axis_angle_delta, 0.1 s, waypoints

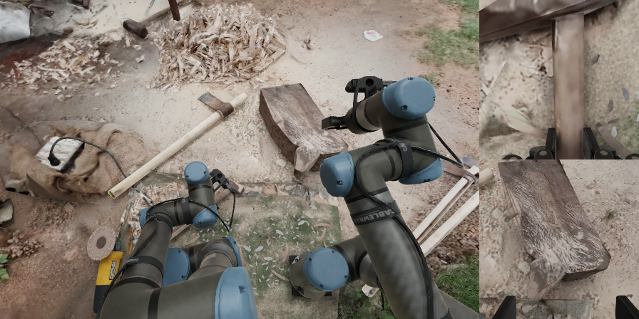R 376 -285 429, 47 0 -88, 0 -100 0, 88. L 266 154 51, 3 -3 -100, -77 -64 0, 28. Camera -82 12 1035, 50 2 -87, 1 -100 -2

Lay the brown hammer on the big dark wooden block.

left position: 0.0 0.0 1.0; rotation: 0.76 0.62 -0.20 1.0; gripper: 0.0
